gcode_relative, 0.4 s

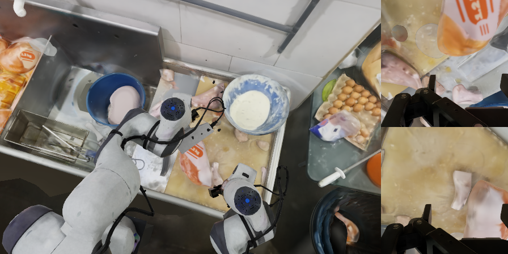R 294 -73 451, 21 7 -98, -53 84 -5, 87. L 465 148 457, 17 -2 -98, -76 63 -15, 83. Camera 154 30 1518, 29 8 -95, 27 -96 0

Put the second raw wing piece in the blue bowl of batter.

T1 G91 G1 X9.5 Y-42.0 Z5.2 A-0.6 B2.7 C-11.2 S88.0
T2 G91 G1 X36.6 Y10.5 Z-8.8 A0.0 B2.6 C11.2 S78.4
